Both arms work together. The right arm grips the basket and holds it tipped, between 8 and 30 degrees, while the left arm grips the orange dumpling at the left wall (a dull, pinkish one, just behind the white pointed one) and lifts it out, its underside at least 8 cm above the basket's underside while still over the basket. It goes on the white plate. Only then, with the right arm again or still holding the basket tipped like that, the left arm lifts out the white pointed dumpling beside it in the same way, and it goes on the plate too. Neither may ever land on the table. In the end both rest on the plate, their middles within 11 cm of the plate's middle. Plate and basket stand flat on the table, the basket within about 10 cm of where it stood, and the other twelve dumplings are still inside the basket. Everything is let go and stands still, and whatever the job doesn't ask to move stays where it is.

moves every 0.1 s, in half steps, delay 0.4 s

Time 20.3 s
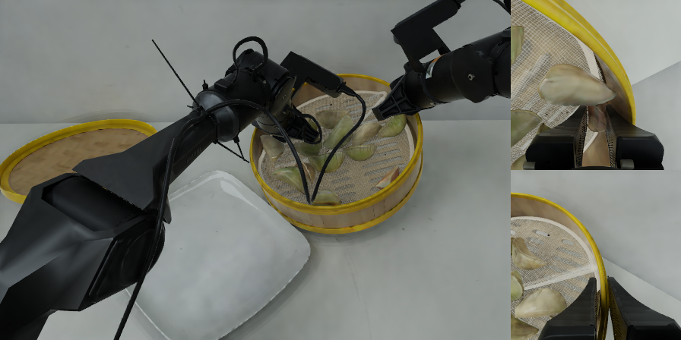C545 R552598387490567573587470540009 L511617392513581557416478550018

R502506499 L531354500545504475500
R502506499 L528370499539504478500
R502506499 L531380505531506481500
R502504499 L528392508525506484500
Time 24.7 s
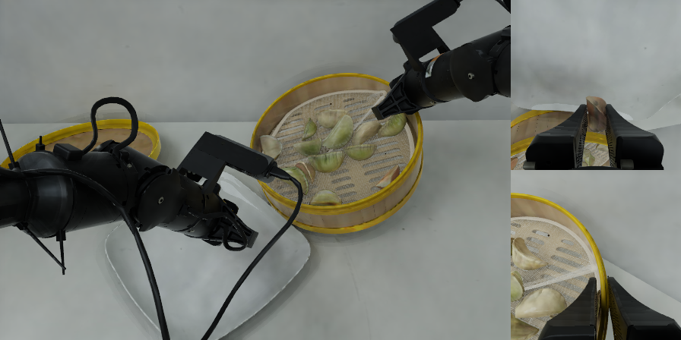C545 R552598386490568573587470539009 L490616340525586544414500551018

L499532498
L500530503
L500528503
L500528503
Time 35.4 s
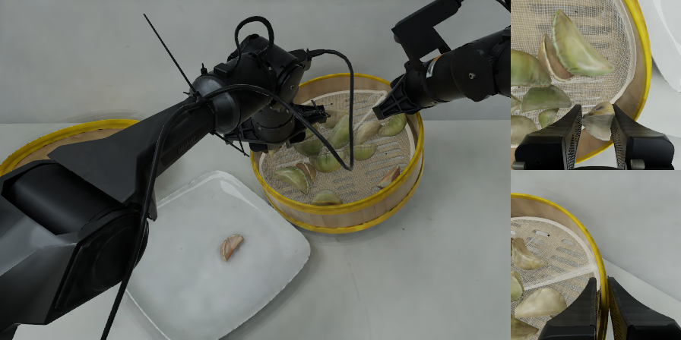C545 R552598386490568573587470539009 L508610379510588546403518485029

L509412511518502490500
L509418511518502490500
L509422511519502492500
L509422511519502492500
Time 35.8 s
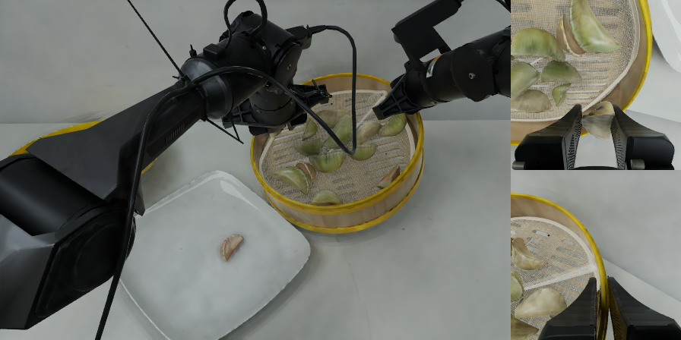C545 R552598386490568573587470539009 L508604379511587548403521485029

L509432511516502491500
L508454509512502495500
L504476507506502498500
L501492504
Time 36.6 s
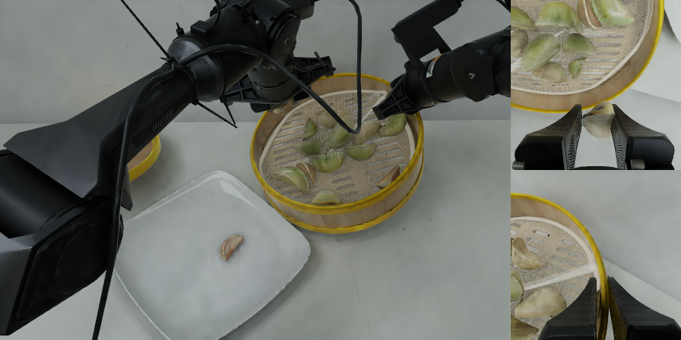C545 R552598386490568573587470539009 L510593381516582555404526488029

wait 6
L499504498
L499504498
L481516477498506504500
L462528459498514510500
L451534449498520510500
L450530451502522509500
L447530453502522506500
L460522466503516503500
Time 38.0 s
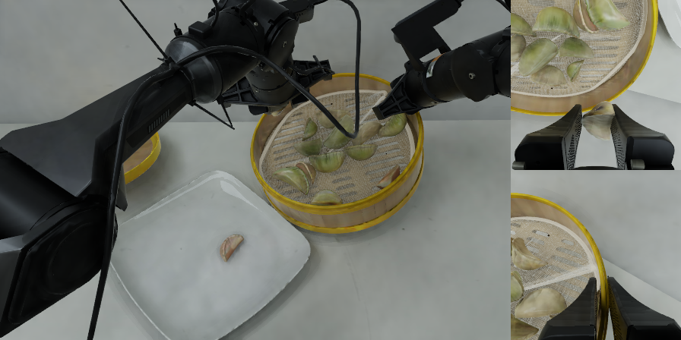C545 R552598386490568573587470539009 L508597377515584552403522491029

L462522464501516504500
L458526457500518506500
L450532451499522508500
L460524463501516504500
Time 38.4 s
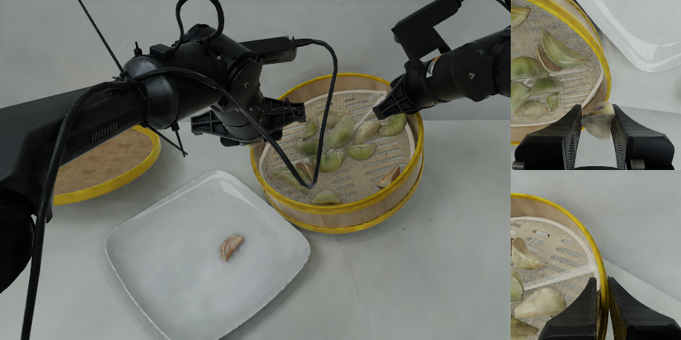C545 R552598386490568573587470539009 L499603368516586549401516503029

L461522460501516504500
L457520453500516506500
L449524444499520508500
L460518456500516506500
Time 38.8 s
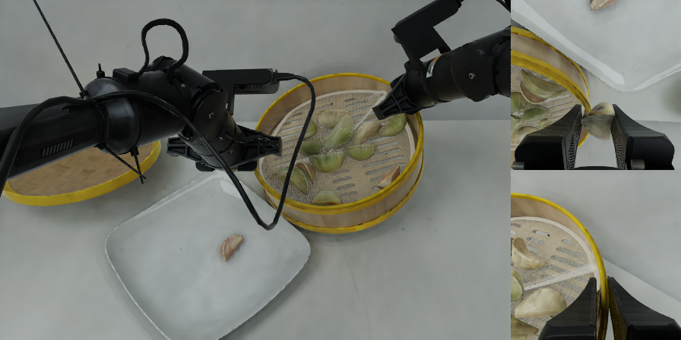C545 R552598386490568573587470539009 L492609360517587546402511514029

L460518456500516506500
L457520450500516506500
L455522444500518506500
L461518454500514506500
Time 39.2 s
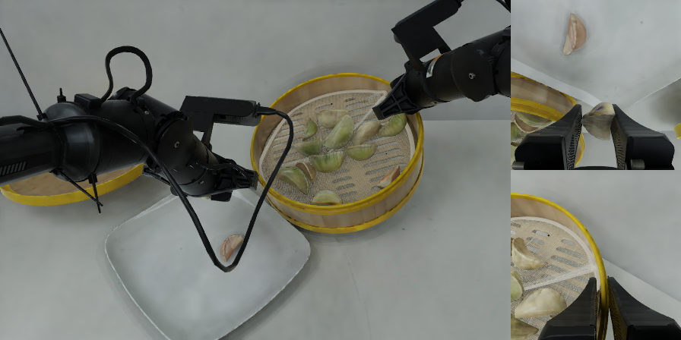C545 R552598386490568573587470539009 L485613352517589542403507524029

L469518464501512504500
L474516470501508502500
L477516473501506502500
L481514477501506502500
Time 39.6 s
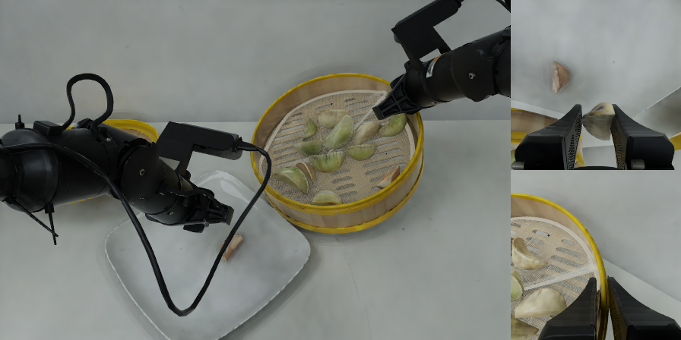C545 R552598386490568573587470539009 L478617343517590539406503535029

L488508486
L492510494
L495512497
L493514498
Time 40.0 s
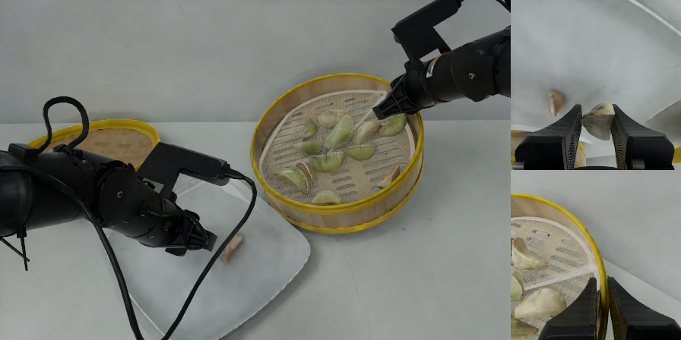C545 R552598386490568573587470539009 L475620338517591538408501540029

L495518497
L493522495
L493524495
L495518497
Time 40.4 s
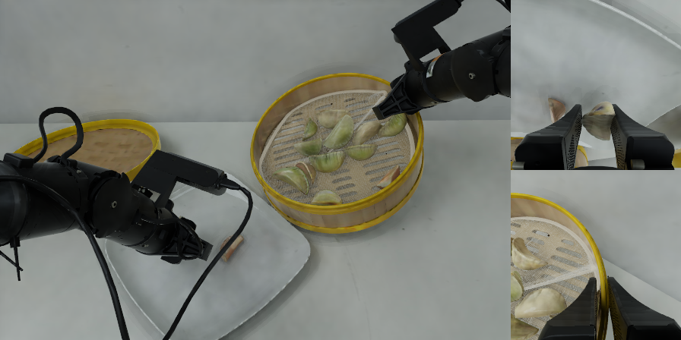C545 R552598386490568573587470539009 L474621337518591539409501541029

L495512497
L495510497497496500516
L495508497497496500516
L495508497497496500509
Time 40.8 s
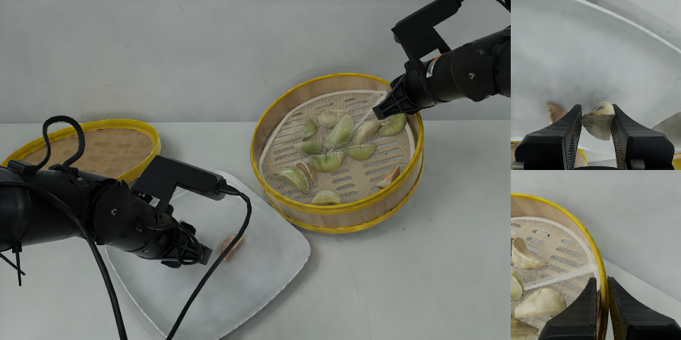C545 R552598386490568573587470539009 L474623337518590539409501541029

L495508497
L495508497
L495506497
L497504497
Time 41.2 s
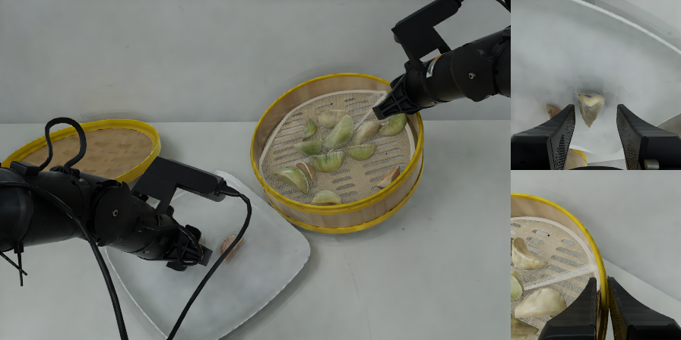C545 R552598386490568573587470539009 L474624337518590539409501541044

hold
hold
hold
R500504500 L497482490
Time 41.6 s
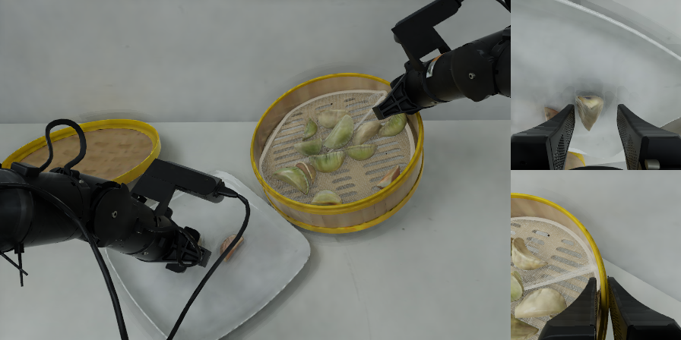C545 R552598386490568573587470539009 L473625337518591538408501540044

R501506502498500501493 L492464481
R505514503497500505492 L484446463
R510522505495500510493 L478436453
R515530505493502514493 L471444438
R519534507492502515492 L467452428
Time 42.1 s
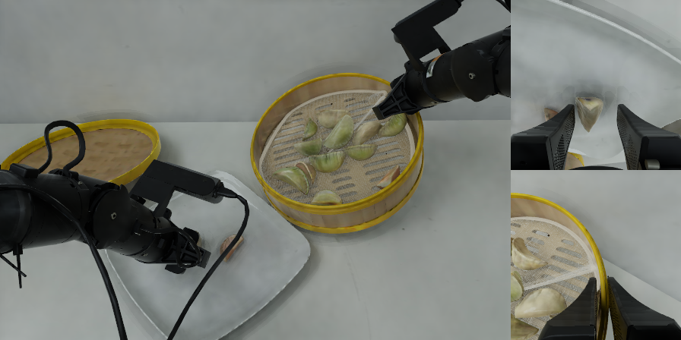C545 R552598386490568573587470539009 L473623336518591538408502539044

R515530505493502514493 L471468438
R515536505493502516493 L476476447
R518542506492502518493 L477478451
R519550507490502522492 L484484466
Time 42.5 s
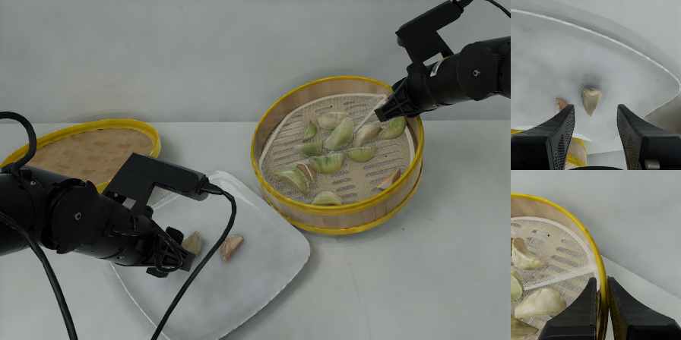C545 R553601387486569571588476541009 L469614327518590539408502539044

R521554506488502523493 L492490481
R517552504488502523493 L496494493
R515550503488502520493 L496496495
R511542501490500519492 L498496494
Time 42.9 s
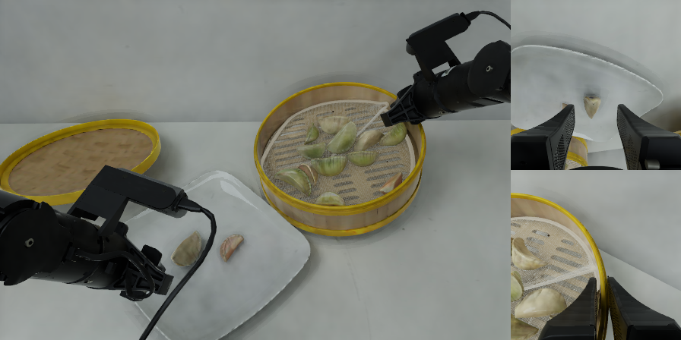C545 R555607388480569569590485541009 L466610320518590539408502539044

R507538502490500516493 L498496494
R503528500493498514492 L499496496
R500520500495498510493
R499512498495498507493
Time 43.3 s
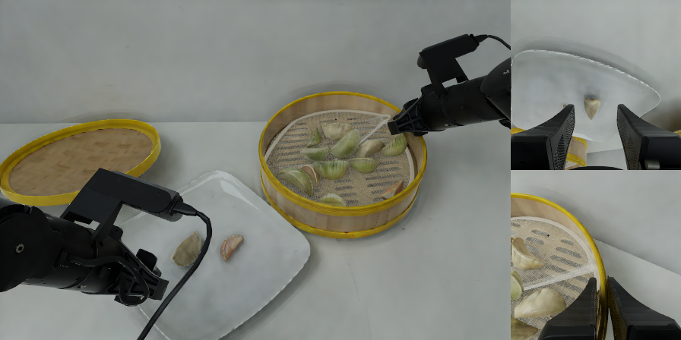C545 R558614389473570566592497540009 L465610319518591538408502539044

R499510498497498505493
R499510498497500505519
R499510498495500504519
R500510497495498504513
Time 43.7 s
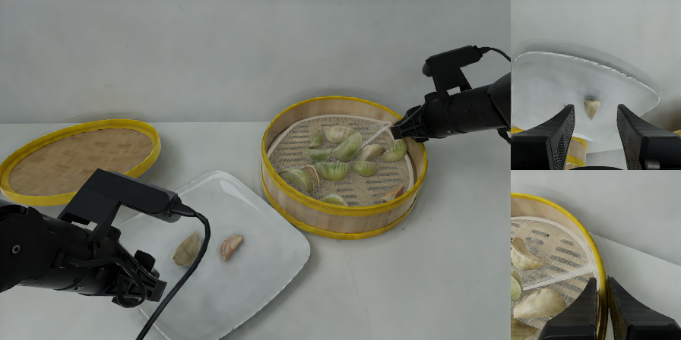C545 R559617390471570565592501540009 L465610318518591538408502539044

R498518488493496504500
R497522487491496502500
R494522487493496501500
R496500483494496500500
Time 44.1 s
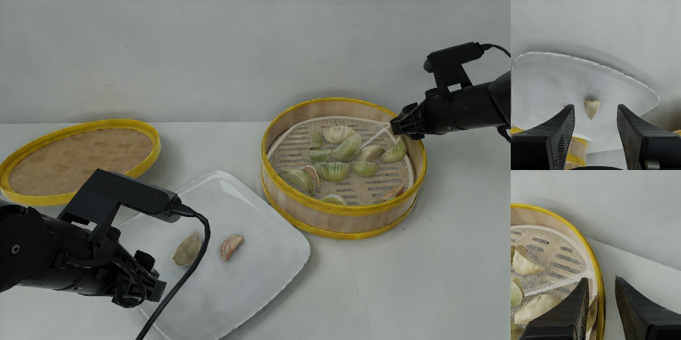C545 R559615391471568567593502538025 L465610318518591538408501539044

R502476480
R505460478
R507448481
R508450485
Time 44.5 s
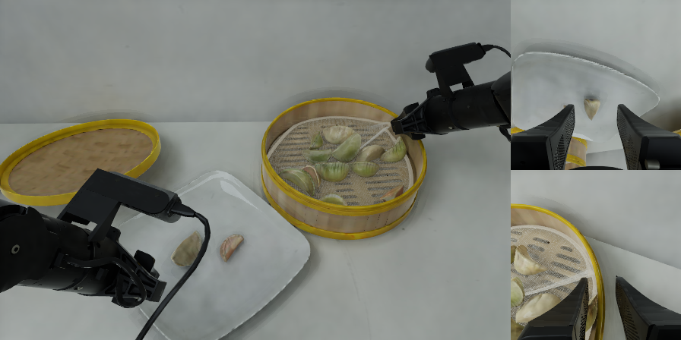C545 R559616390469569566592504539025 L465610318518591538408501539044

R505460488
R504468489
R505470490
R505472493
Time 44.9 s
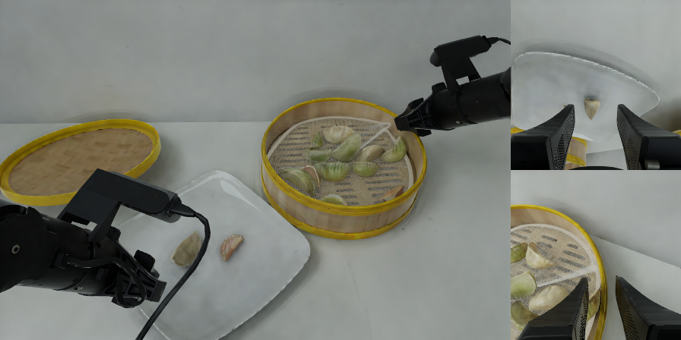C545 R560610388469570564591504540025 L465610318518591538408501539044

R505472493
R505470493
R503470495
R505474496
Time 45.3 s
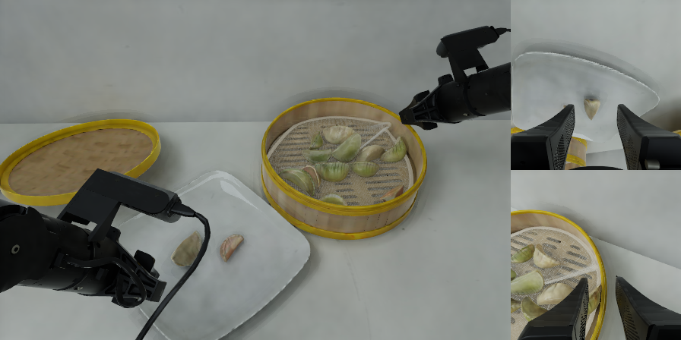C545 R560607386469571563591504540025 L465610318518591538408501539044

R502480499
R503482500
R503484500
R501484502
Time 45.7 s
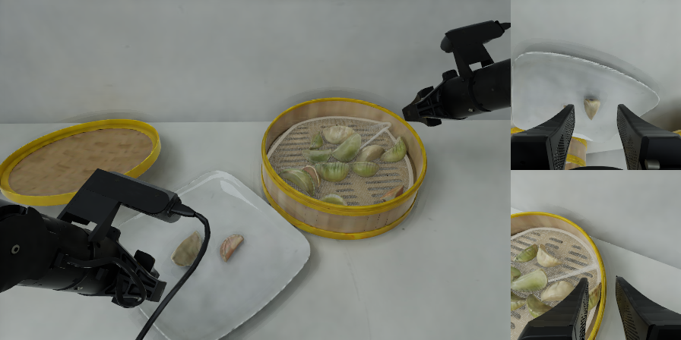C545 R561604385469571563591505540025 L465610318518591538408501539044

R501484502
R501486502
R501490502
R501494502
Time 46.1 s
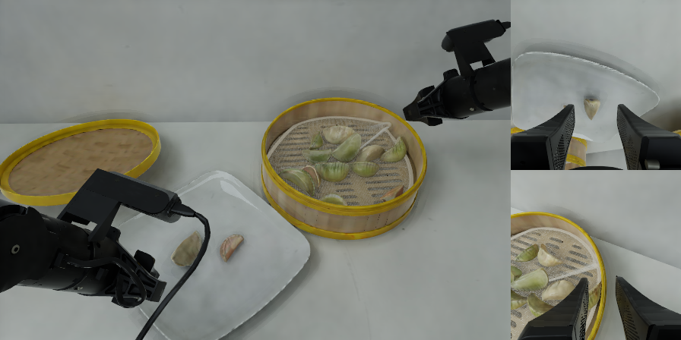C545 R561604385469571563591504540025 L465610318518591538408501539044

hold
hold
hold
hold
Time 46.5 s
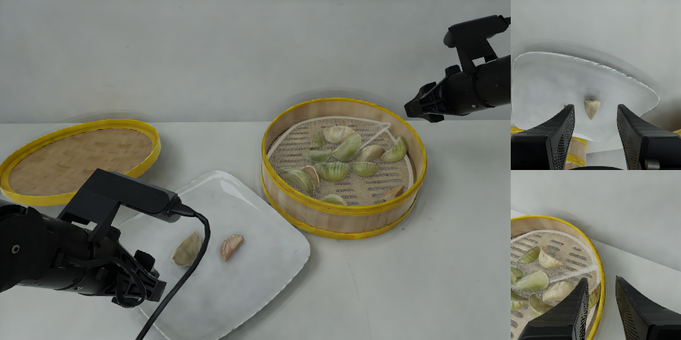C545 R561602385469570564592504540025 L465610319518591538408501539044

hold
hold
hold
hold
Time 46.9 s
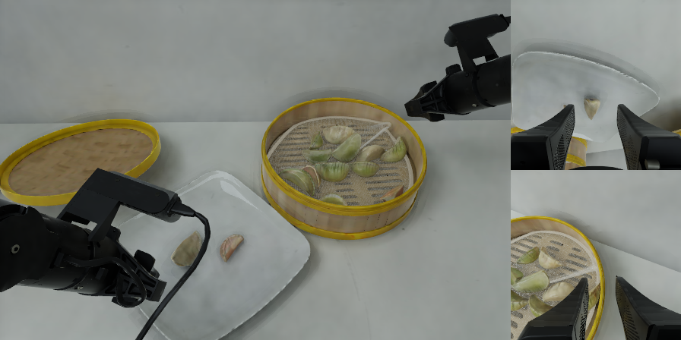C545 R561602386469570564592504540025 L465610319518591538408501539044

hold
hold
hold
hold
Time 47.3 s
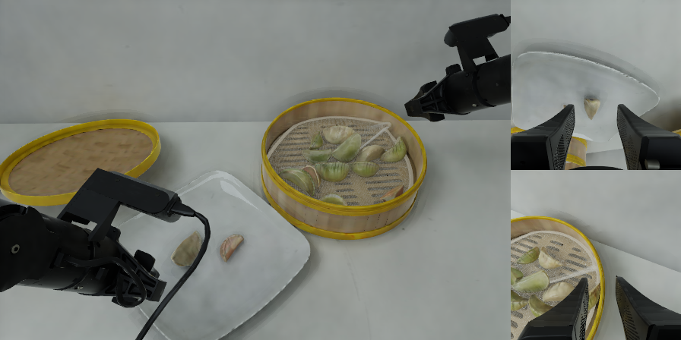C545 R561602386469570564592504540025 L465610319518591538408501539044

hold
hold
hold
hold
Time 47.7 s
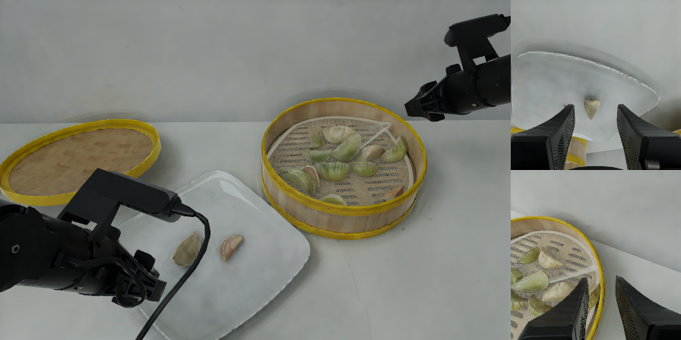C545 R561602386469570564592504540025 L465610319518591538408501539044

done
